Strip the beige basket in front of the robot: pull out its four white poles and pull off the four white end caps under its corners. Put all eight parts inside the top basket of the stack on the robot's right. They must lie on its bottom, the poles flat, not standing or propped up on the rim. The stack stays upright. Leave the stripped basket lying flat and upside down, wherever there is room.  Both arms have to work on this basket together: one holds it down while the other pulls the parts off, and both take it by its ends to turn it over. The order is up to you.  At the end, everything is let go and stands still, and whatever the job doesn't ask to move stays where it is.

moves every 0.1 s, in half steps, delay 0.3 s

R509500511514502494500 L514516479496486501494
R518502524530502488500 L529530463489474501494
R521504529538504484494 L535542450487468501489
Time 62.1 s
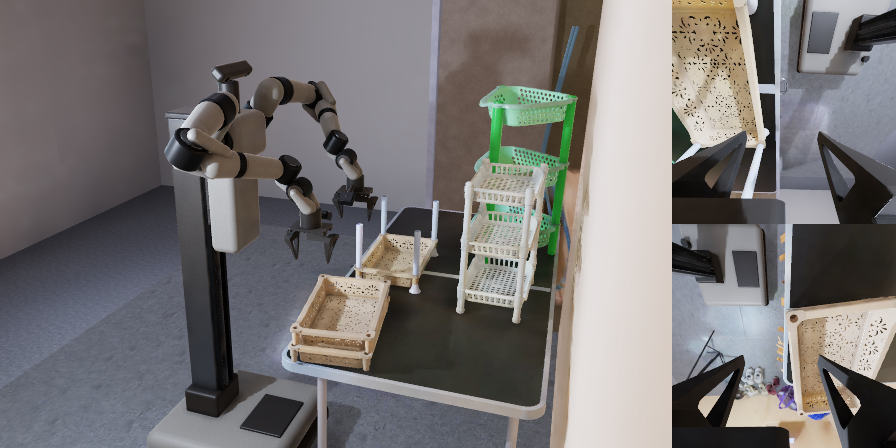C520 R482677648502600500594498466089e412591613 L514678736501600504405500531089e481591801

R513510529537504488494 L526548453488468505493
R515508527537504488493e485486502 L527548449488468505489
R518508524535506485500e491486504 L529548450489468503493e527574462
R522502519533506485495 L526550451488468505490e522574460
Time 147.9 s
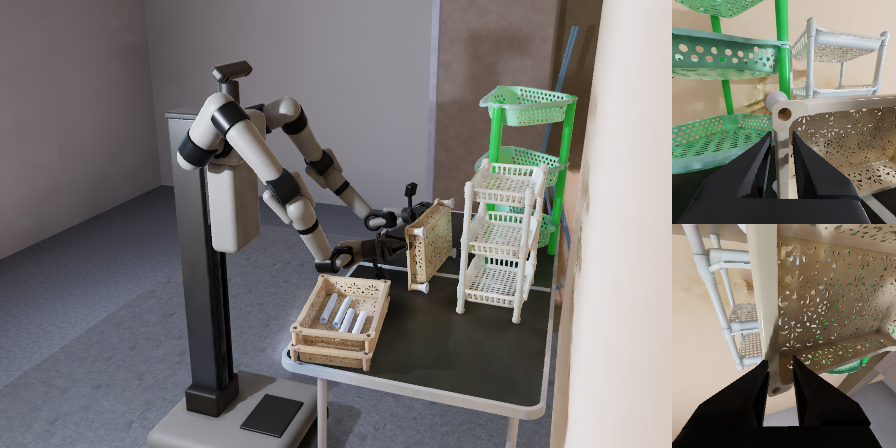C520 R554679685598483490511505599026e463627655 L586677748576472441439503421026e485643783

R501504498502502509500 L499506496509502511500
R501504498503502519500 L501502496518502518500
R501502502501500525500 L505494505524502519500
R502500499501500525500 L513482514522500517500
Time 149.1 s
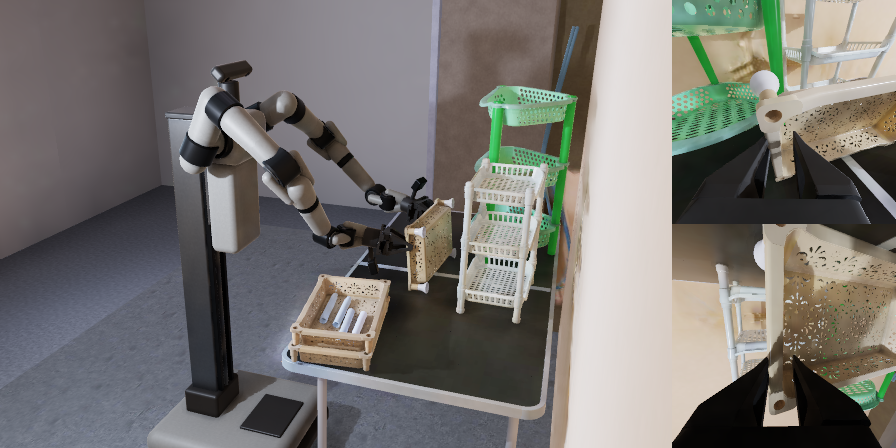C520 R555680684597519486513504599027e464610647 L586681746574516435434504425027e486621796

R499502502503496526500 L504492501519508520500
R501498504503496526500 L504490499517508519500
R499500502502496515500 L504490499509504511500
L502490499
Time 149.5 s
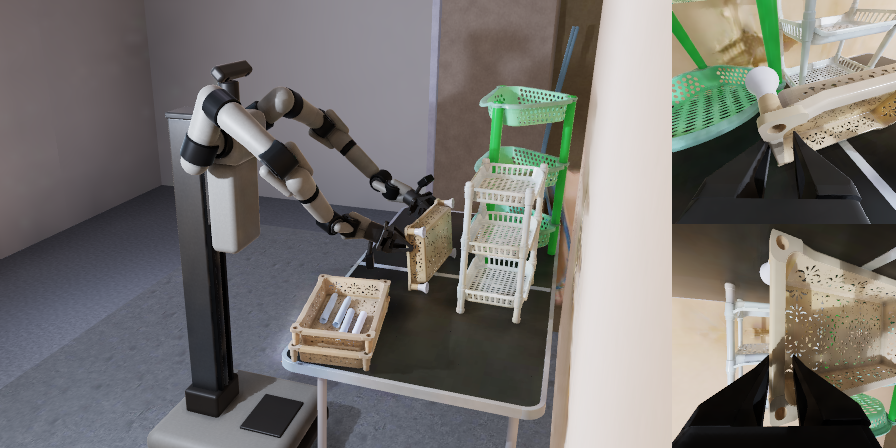C520 R555681683592537487512504599027e462605644 L586682747568536436430505429027e487612797

R497502503
R496504507
R496504507
R496502505
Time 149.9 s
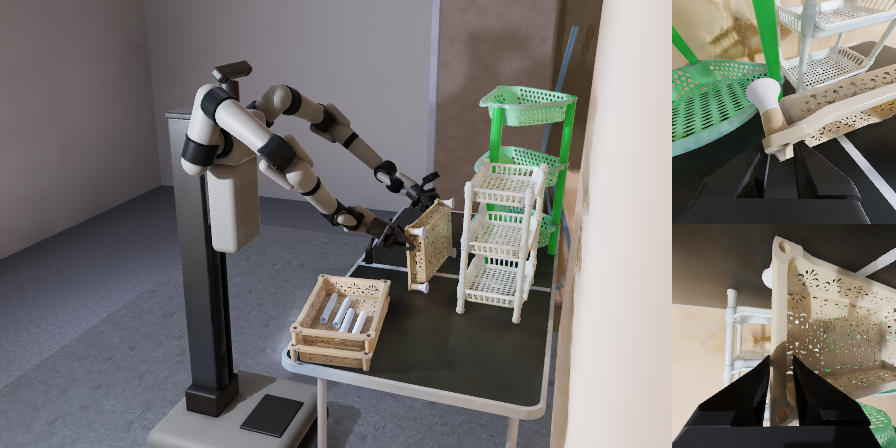C520 R556681683589545488511505599027e462601643 L587680746564544437428504431027e488608797

R497502503
hold
hold
hold
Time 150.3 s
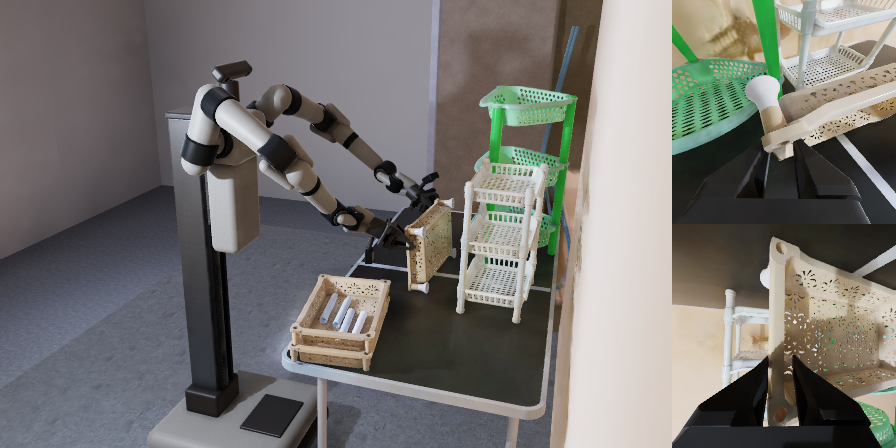C520 R556681684589545489510504599027e462601643 L587681746564544437428504431027e488608797

R500500500500500500474 L500500500500500500474
R500500500500500500474 L500500500500500500474
R500500500500500500486 L500502500500500500486
hold
hold
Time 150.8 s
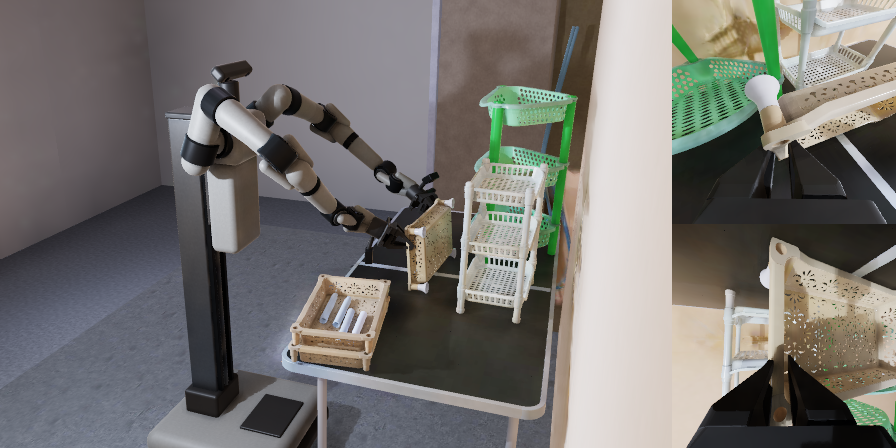C520 R555681684589545489510504599010e462601643 L586681746564544437428504430009e488608797

hold
R486502504494500490497 L488498507495500488497
R474500511490500478497 L475500514490500476497
R462510518487500473497 L463508521489500474497
R462512523486500475497 L462514525489500474497
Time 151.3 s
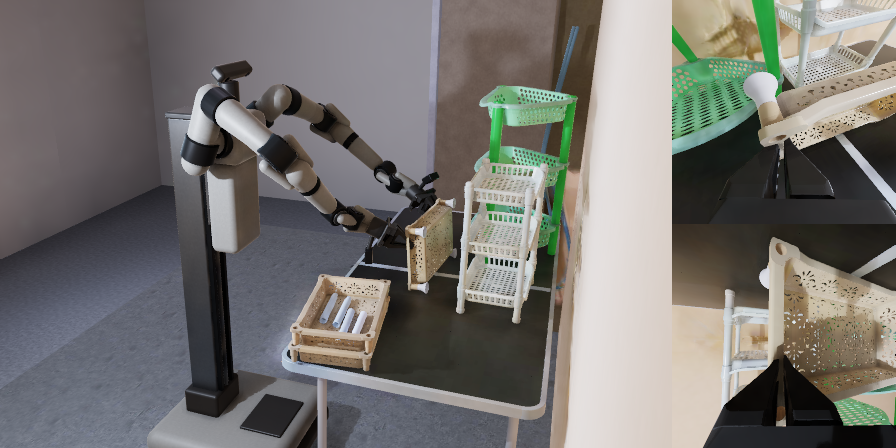C520 R555680684589543489510504599004e462601643 L586680746564543436428504431004e487609798

R466510524487500473497 L468508524487498471497
R471508521485500471497 L467510520487498471497
R470512518487500471497 L469512520487500471497
R470512518487500473497e497554512 L468514518487500473497
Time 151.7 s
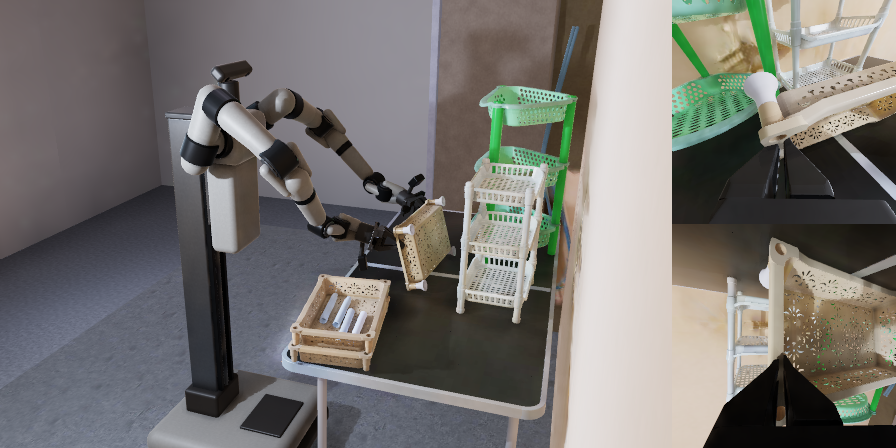C520 R548681686596526486512511599004e463606645 L579681749570525433429510430004e484614800

R482510514492500485519e495536503 L482510512492498483519
R492508506497500495519 L493508504499498496519
R503498497498500499516 L502496499501500498516
R505496497 L504492499
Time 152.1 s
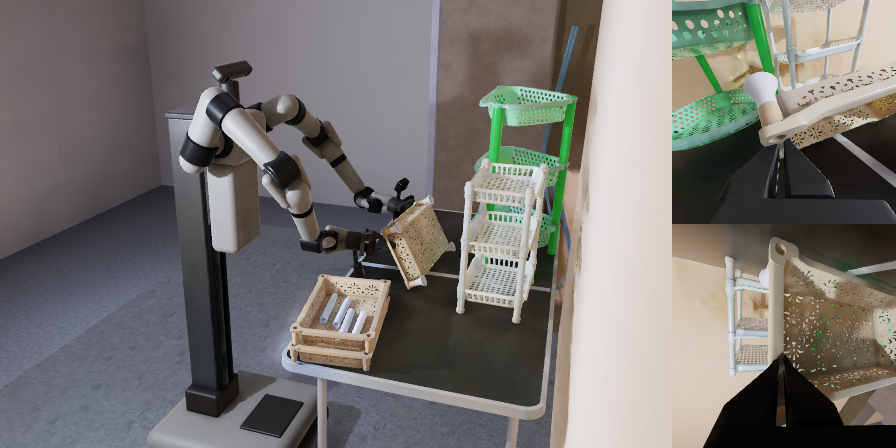C520 R542683690599507485514518597005e464614649 L573683753573506432432517429005e482622799

R504496499 L504494501
R504498501 L504494499
L504496501
R488504507513498499500 L488502507492500506500
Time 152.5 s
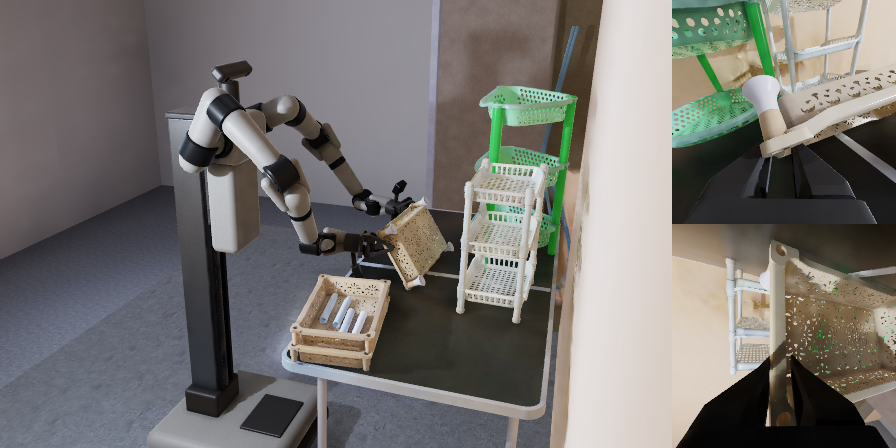C520 R542684690599506484514518597022e463616648 L573684753573506432432517429022e482623799

R473508515527496499500 L473508515486502513500
R462514518535496502500 L459512520483504516500
R457520519534496503500 L456520523485504517500
R462520518534498505500 L457524519488502513500
R464520517531500507500 L460522516491502510500
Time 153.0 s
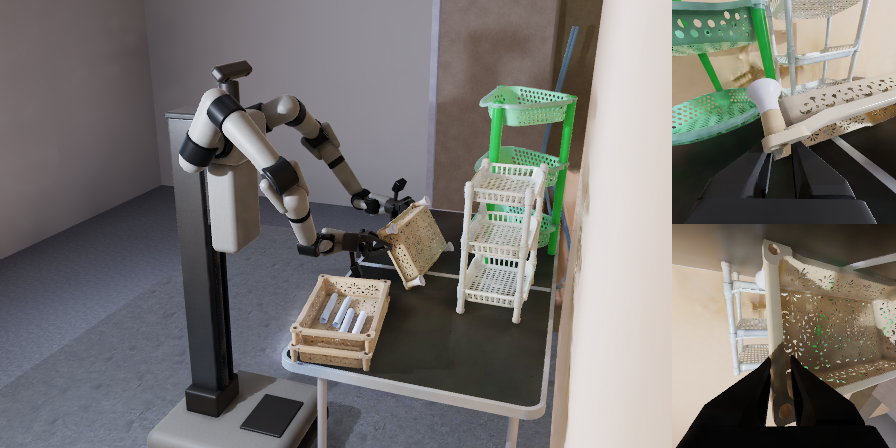C520 R540684691599506487513508599022e462618648 L571683754572504431431510428022e481623801

R464524517529500508500 L460526516494504507500
R467528515526500510500 L462528516
R468532512524502511500 L464532517
R470532512520504510500 L466534517501500502500
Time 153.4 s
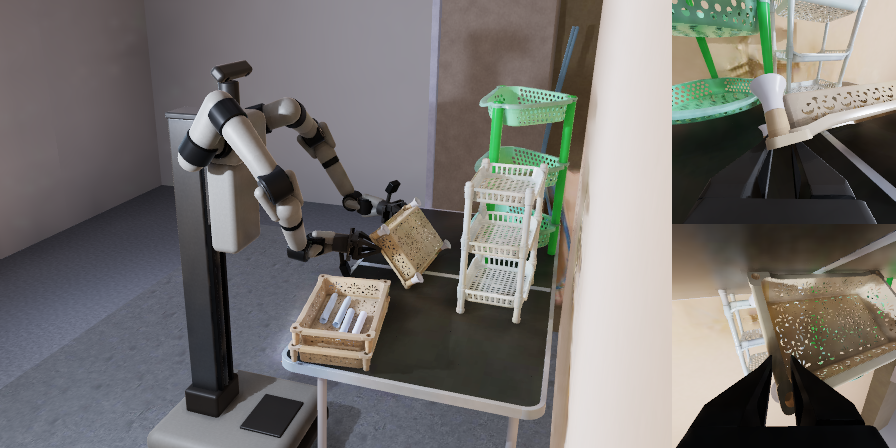C520 R532687695599512491510488599022e459623646 L564686758570504429429499429022e478623803

R470532512517504507500 L468536518503500505500
R471532515515502506500 L468536516503500505500
R471534513512500503500 L467540514502502507500
R474534511508500500500 L467542515504502507500
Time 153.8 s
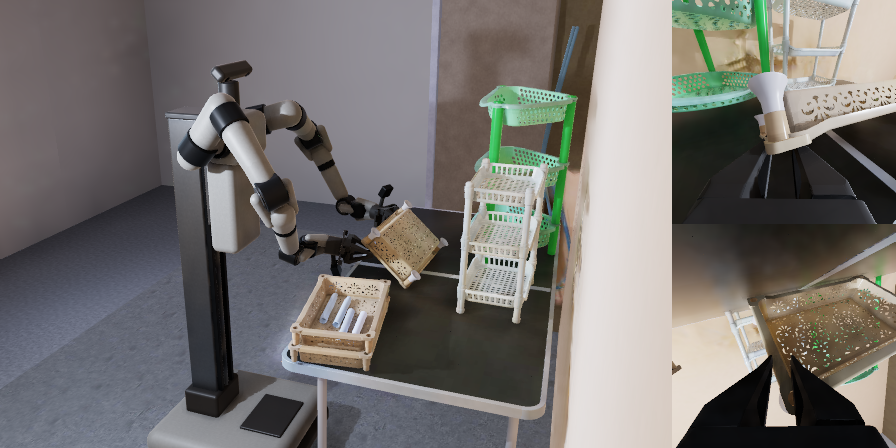C520 R527693698598519493512475596022e457628645 L558691760570505429429498430022e476625804

R474538511 L470542512504500509500
R474536518506500500500 L472540511505500512500
R475538514505500504500 L474542509506500514500
R478538510505500505500 L478544510506500514500
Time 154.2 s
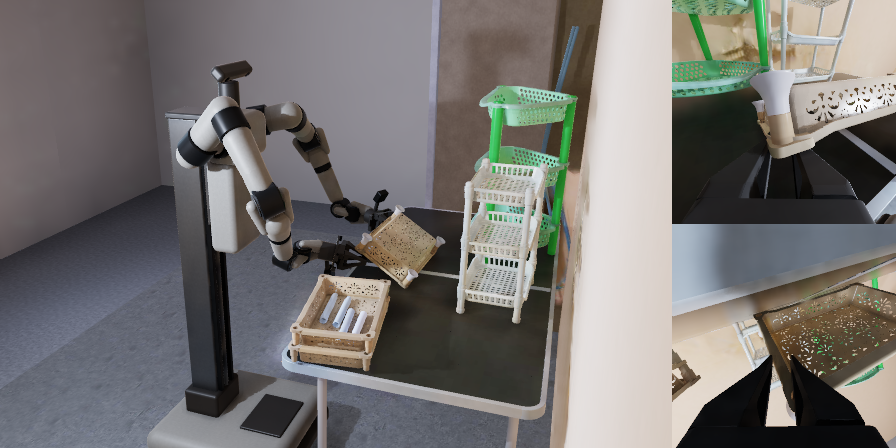C520 R522699700598521493513470594022e454634647 L553698763569509428428497430023e475627804

R480534511506500510500 L482542512509498519500
R483534508508500515500 L480540511512498522500
R486528506511500520500 L483530508513500527500
R486526506512500524500 L494516507513500527500
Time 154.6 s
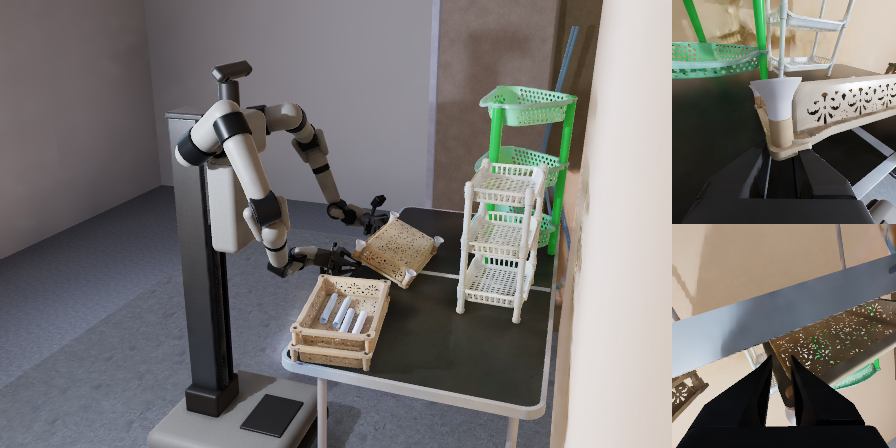C520 R518705702597523494513467594022e452639649 L550705764568517429429494430023e474627805

R488516505513500529505 L496508507515500529504
R494508500513500529505e486482463 L493504509516500532500
R492502498510500530509e485478458 L494498507516500532508
R487504496510500532507 L493494509515498529506
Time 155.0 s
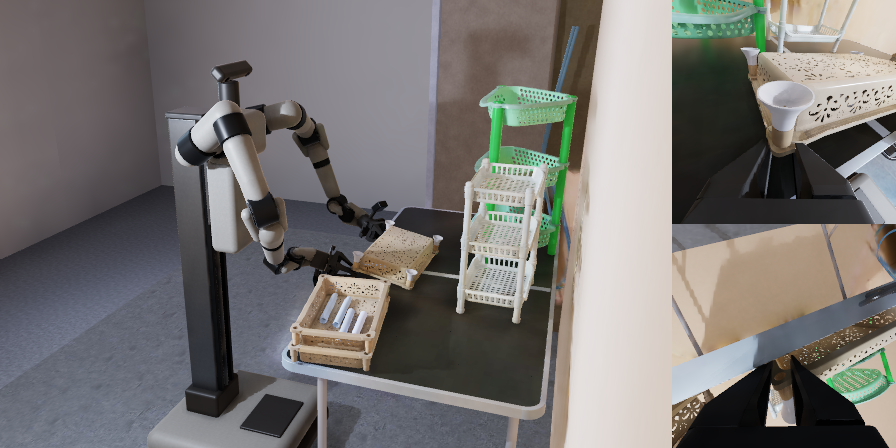C520 R515711704593537497518463591023e451639647 L546712766563537431430487430023e475621806

R481502503508496531508 L487496509515498529508
R479504502508496529505 L482498512515500529505
R474500505507496525505 L478494512512500524505
R471498508506498523500 L473490513510498522500
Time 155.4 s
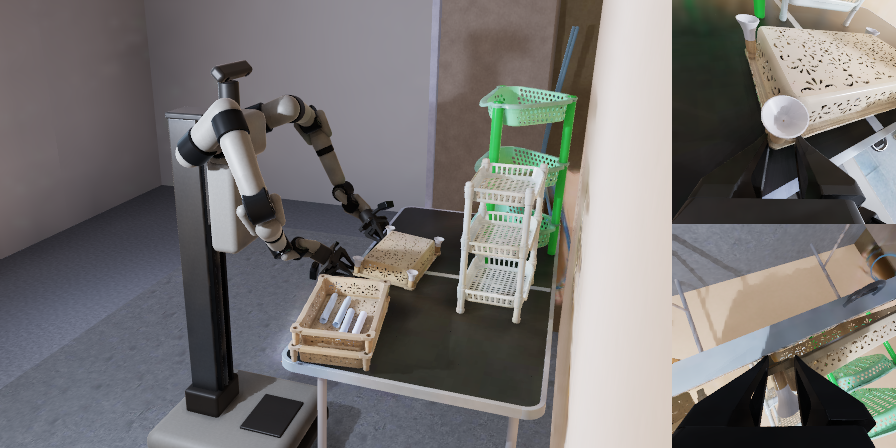C520 R513712705583556502525460588032e449634640 L544712767552557436434480428032e476610807

R470484510504498516500 L469480514508498517500
R474470509503500511500 L470468517505498512500
R479448507502502509500 L477446516504498507500
R479436502500502508500 L482430514503500505500
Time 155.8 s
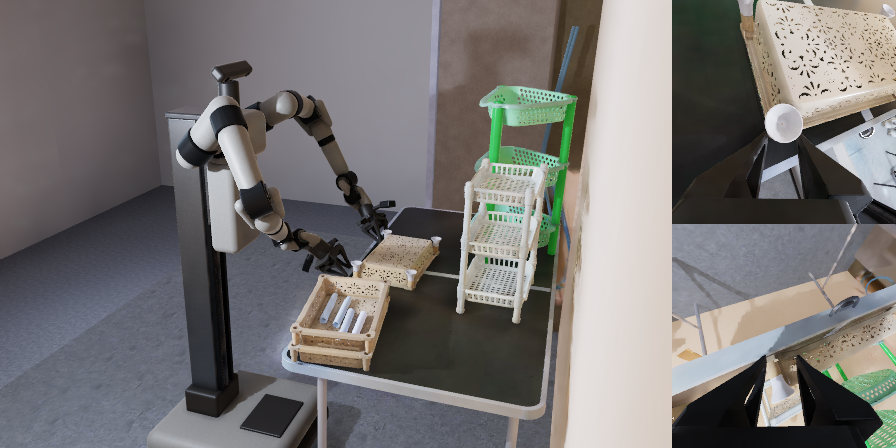C520 R508711708573568507529460587036e449629636 L540711769542569441438475426037e475602808

R484422499500500506500 L488416511503500505500
R487418496 L490412512
R493452494 L492444508
R498486493 L493480502
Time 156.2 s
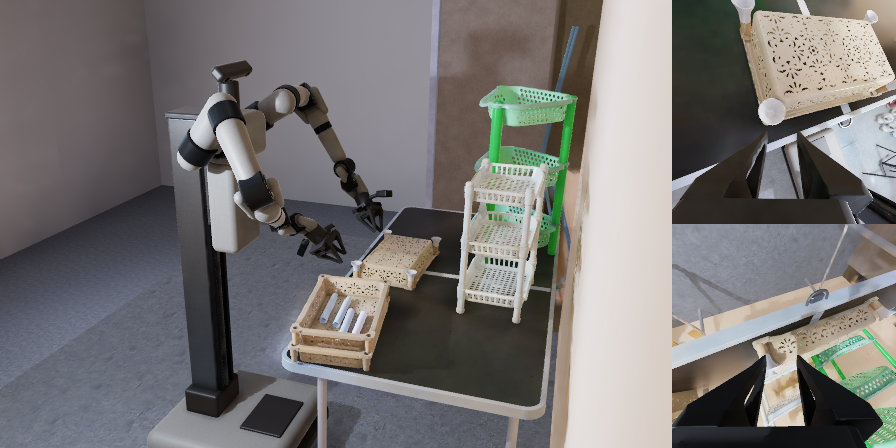C520 R505699710569572509530459586036e449622633 L536700771538573443439474425037e471591810

R496508491 L490506499
R496508493 L490508499
R495508495 L490506497
R495508495 L490506497
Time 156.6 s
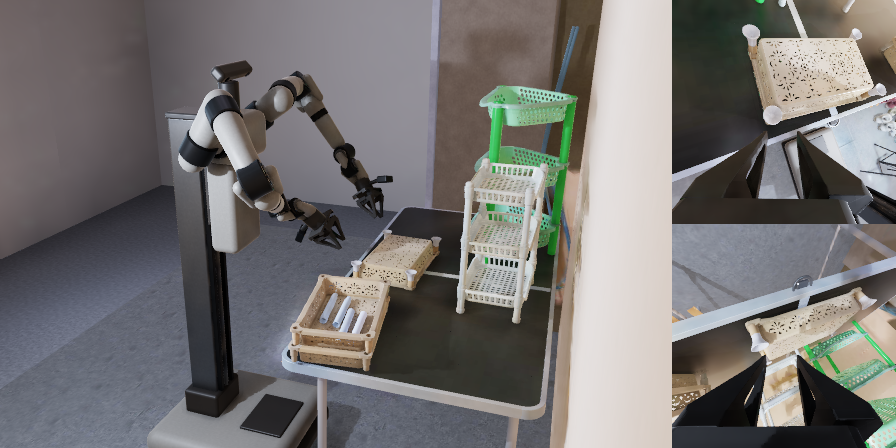C520 R504690711569572510530459586036e449615631 L536690773539573444439475425037e466583811

R497506495 L492506498
R497504497 L495504496
L497502497
hold
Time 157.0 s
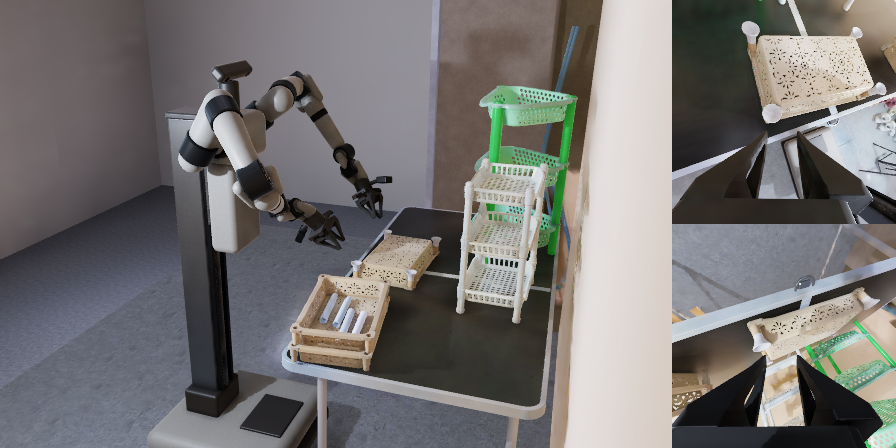C520 R504690710569572509530460586036e449615631 L535691773538574444439475425037e466583811

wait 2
R503500497510512507500 L508502471505512497506
R504502493519522514500 L514502444508522494506
R508496492523528515500 L524498424509528490508
R509494496523528513500 L534490424510528486505
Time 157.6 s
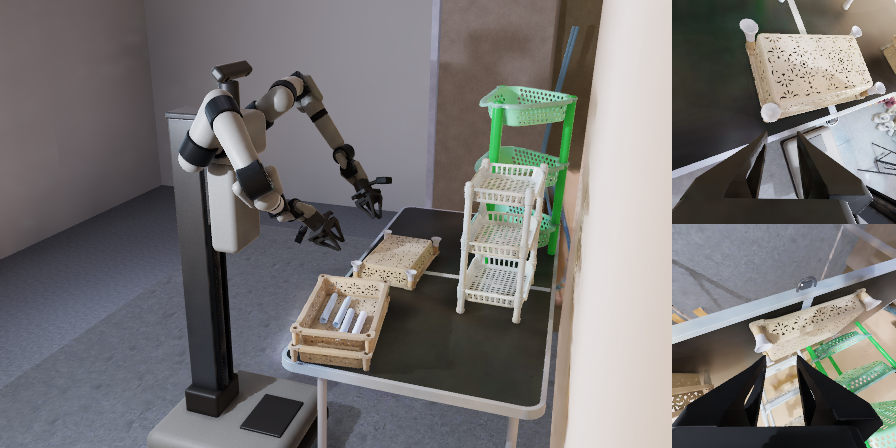C520 R503691709567573509532460586036e448615630 L534691772537574444439474425038e466584810

R507496496523528513505 L532494430512528487508
R508496494523528513505 L528496429510528488506
R508496494525528513505 L529494425510528488508
R510496494526528511500 L531494428510528488505
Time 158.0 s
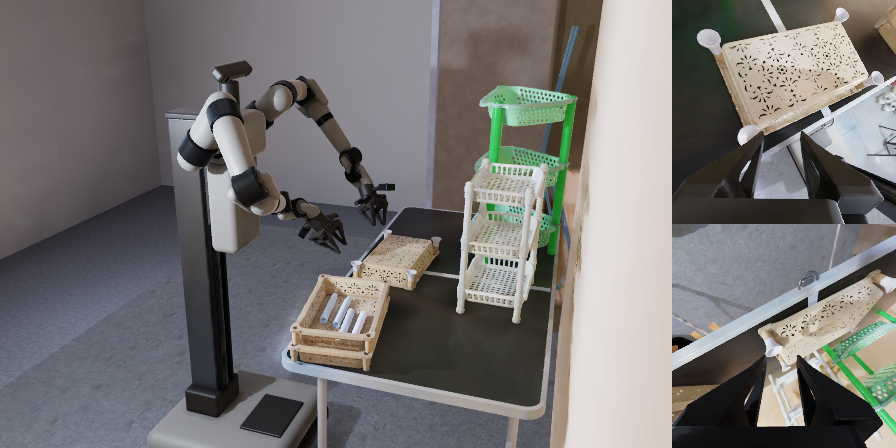C520 R504692707560580507552455573037e445619629 L536693759529577443425481436047e471588809

R508496494524528511500 L532492430510528488508
R506496493523528513500 L532494430510528488506
R508494494523530513500 L533496435510526488508
R510496493523530513500 L534496433510526488505
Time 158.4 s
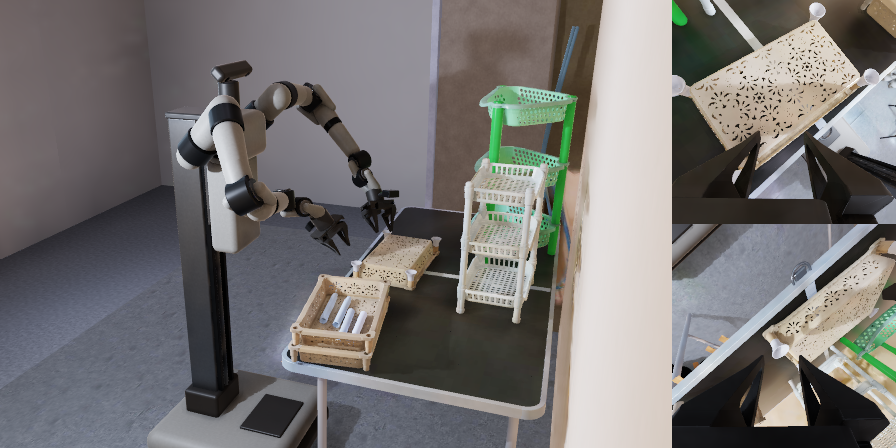C520 R505693705553584508569451553042e442624628 L539693744522579443413490452056e477593806

R507498496523528513500 L532500432507518491508
R506498493523528513500 L534502433504510493506
R506498493523528515506 L529510442502504494506
R507498491523530515506 L526514451
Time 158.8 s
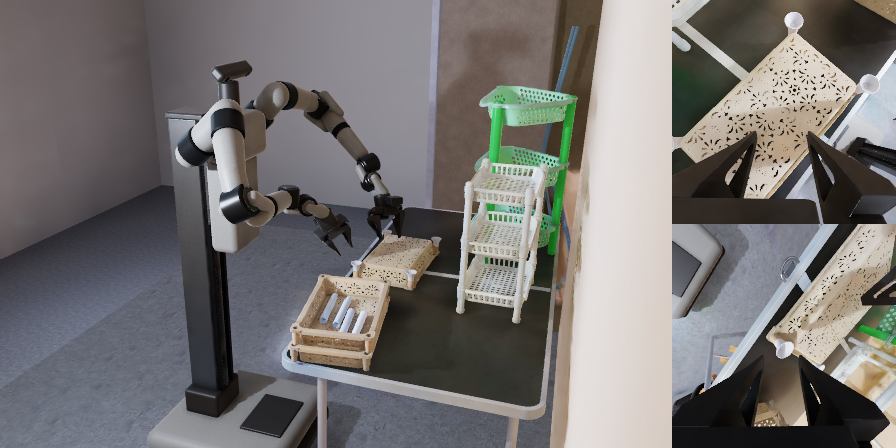C520 R507693703547588511582452531042e438630628 L543694730516582445405497468064e483598801

R508496492521530514505 L524520475
R504498493521528514500 L515528492
R506498493523528515500 L511528505
R505496495523528513500 L512522508
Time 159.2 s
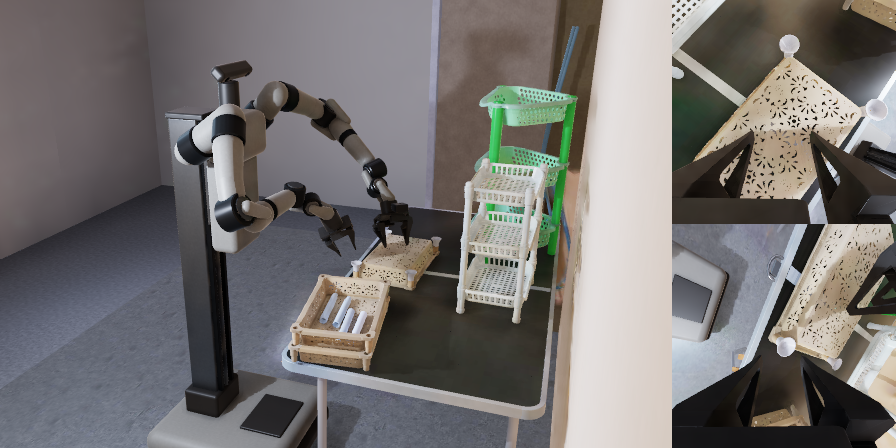C520 R508693701540590516591458507047e435636628 L547696718516582444404499472071e489604795

R505498495523528515500 L513516504
R505498497523526515500e493524510 L513514504
R506496500514518508500e498512506 L509514507
R509494496513518506500 L508510508
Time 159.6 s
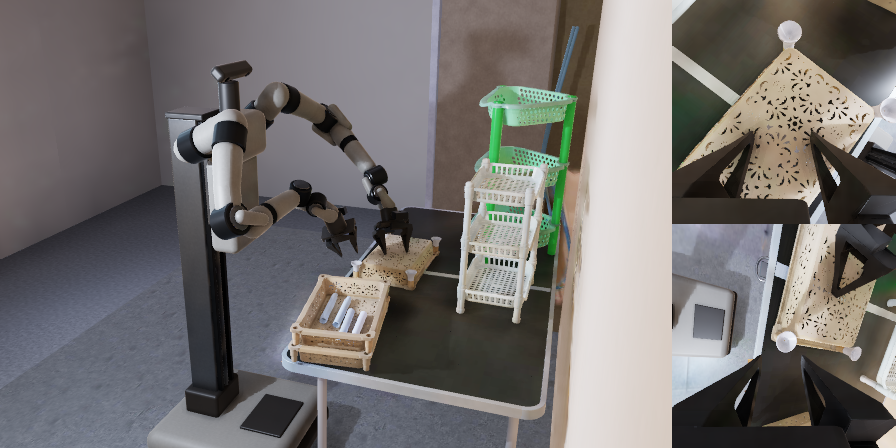C520 R509694699534591522594469483048e432641630 L547701718515582445404499472071e490608794

R512492495519524507500 L506510510
R513494491522530510506 L506510510
R507496498521526512506 L506510510
R504496501514518508500 L505510512
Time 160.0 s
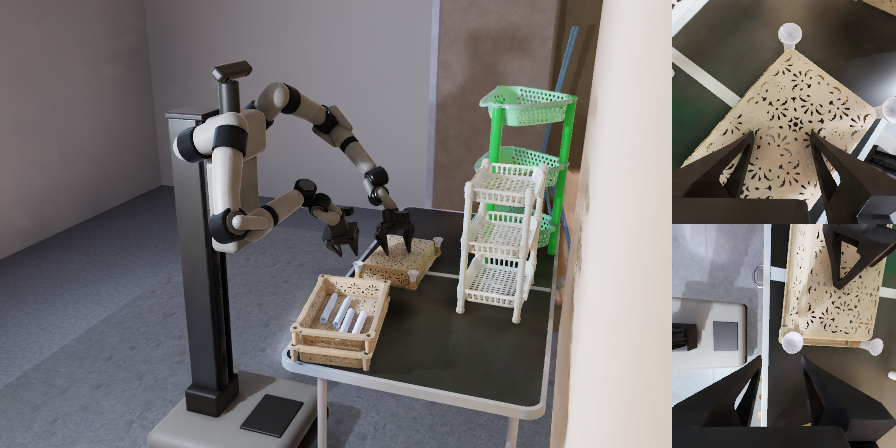C520 R510694698530591528592480467048e431645632 L548701717517581444404500472071e490609793

R506494500514518508500 L503510511
R507494498518522511500 L501508511
R507494496514518508500 L501510511
R501494502508508502500 L501510511
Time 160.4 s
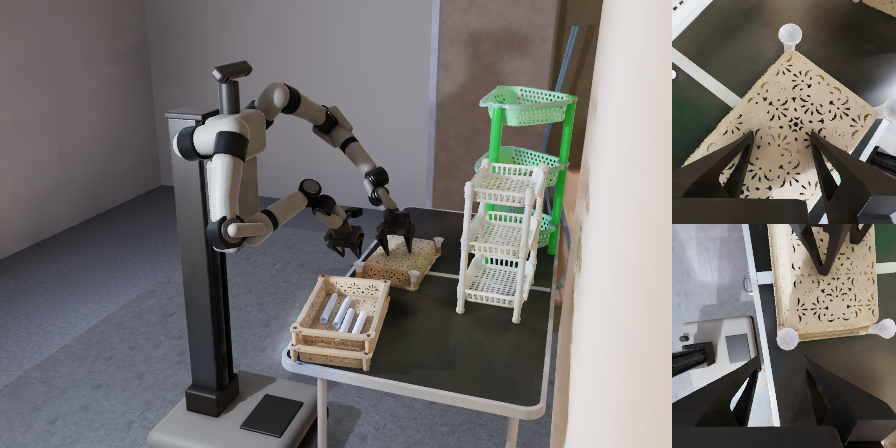C520 R511694696528590534587491451052e429651635 L549701717517581444404500472071e490609793

R501494504 L501510511
R504492499 L501510511
R507492498e507494496 L501510511
R507492498 L501510511
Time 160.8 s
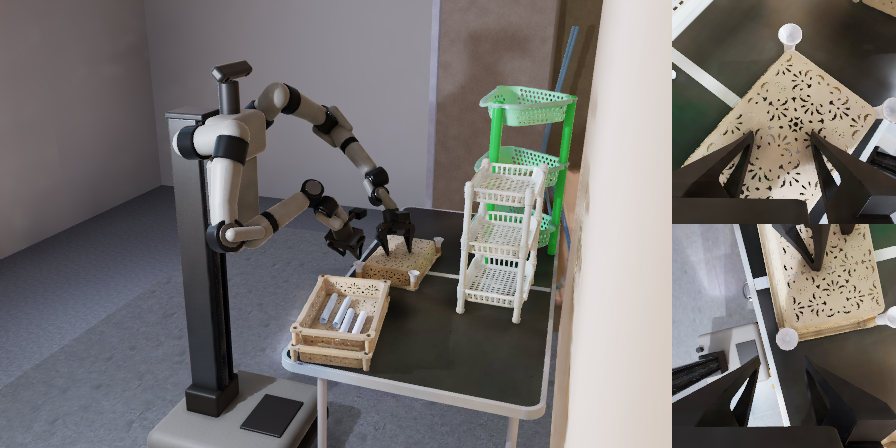C520 R511694696527588538583499444052e428654637 L549701717517581444404501472071e490609793

R507494496 L501508511
R506498493 L501508511
R503498497 L501510511
L501510511
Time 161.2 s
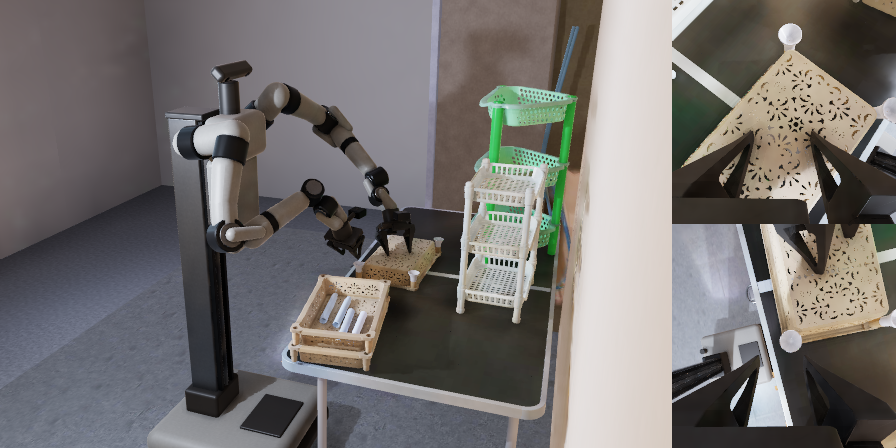C520 R511694697526588540582501443052e428654637 L549701717517581444404501472071e490609793

L501510511
L501510511
L501508511
L501510511
